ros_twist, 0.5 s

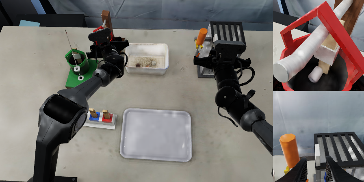R 462 -218 245, 97 -3 -26, -3 -100 1, 24. L 572 182 111, 80 33 -49, 39 -92 2, 74. Camera -3 4 850, 44 5 -90, 5 -100 -3

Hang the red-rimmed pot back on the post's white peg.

right_twist: {linear: {x: 0.000, y: 0.000, z: 0.000}, angular: {x: 0.00, y: 0.00, z: 0.00}}
right_gripper: {position: 0.024}
left_twist: {linear: {x: -0.001, y: -0.001, z: 0.001}, angular: {x: 0.00, y: 0.01, z: -0.01}}
left_gripper: {position: 0.100}
